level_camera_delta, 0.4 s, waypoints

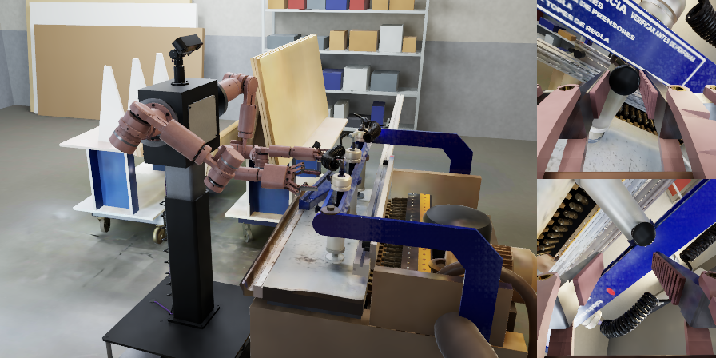R 164 618 1679, 96 0 -28, 20 -67 71, 54. L 288 621 1959, 96 0 -28, -25 -49 -83, 32. Camera 806, 0 34 94, 100 0 0

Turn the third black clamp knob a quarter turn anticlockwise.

R477501425547500487501 L500501501500500500490
